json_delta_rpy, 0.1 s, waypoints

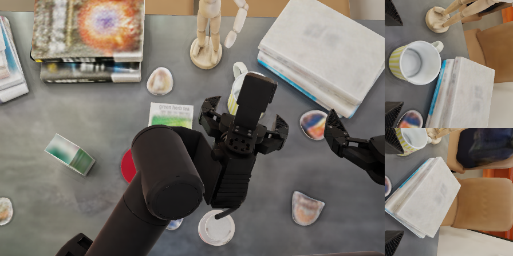R 369 -237 198, 79 9 -61, 13 -99 2, 108. L 391 -56 102, 64 -21 -74, -31 -95 1, 108. Camera 150 43 849, 26 1 -97, 3 -100 0

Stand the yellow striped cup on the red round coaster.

{"left": {"position": {"x": 4.1, "y": -0.9, "z": -4.6}, "rotation": {"roll": 0.3, "pitch": -0.1, "yaw": -0.1}}}
